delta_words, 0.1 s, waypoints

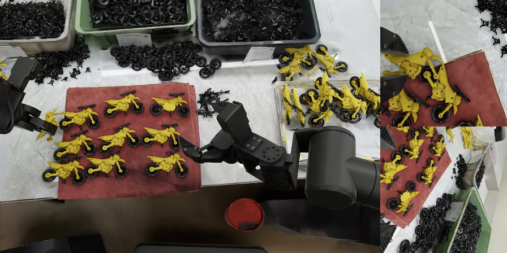R 10 665 265, -62 53 58, 68 0 73, 108. L -395 770 277, 2 99 11, 96 1 -28, 35. Camera 829, 0 94 35, 100 0 0

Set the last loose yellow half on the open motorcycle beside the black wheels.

R right 0 tipleft 1 open 1 L right 29 up 4 away 15 cw 9 close 13
